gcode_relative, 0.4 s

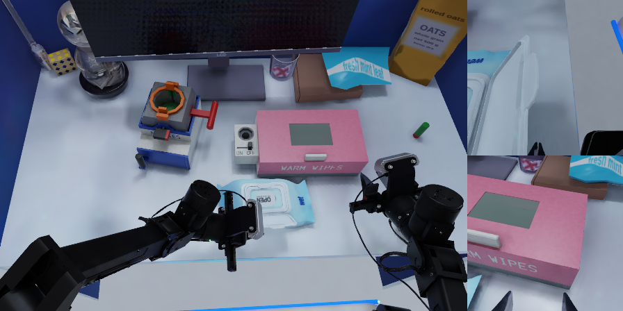R 307 -310 157, 87 15 -47, 17 -99 -1, 35. L 217 -66 68, -1 -85 -52, -100 1 0, 0. Camera 7 20 851, 46 -5 -89, -6 -100 2

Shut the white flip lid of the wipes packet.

T1 G91 G1 X0.0 Y0.0 Z0.0 A0.0 B0.0 C0.0 S35.0
T2 G91 G1 X34.3 Y-12.0 Z34.8 A6.6 B0.1 C-0.1 S0.0
